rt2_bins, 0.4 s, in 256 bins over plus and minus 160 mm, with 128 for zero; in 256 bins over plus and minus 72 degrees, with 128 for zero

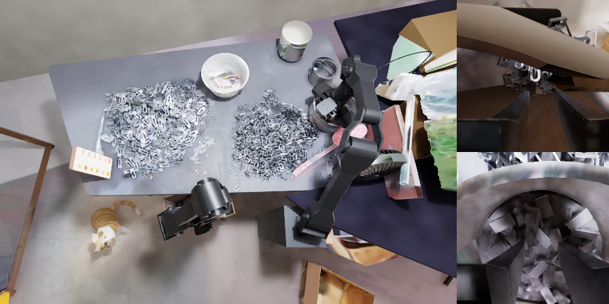R 420 -336 49, -3 0 -100, 84 55 -2, 31. L 68 183 -138, 19 21 -96, -28 95 15, 26. Camera -1 49 860, 30 0 -95, 1 -100 1

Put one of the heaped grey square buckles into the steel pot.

0 129 129 174 128 127 128 175 129 101 135 116 135 116 190
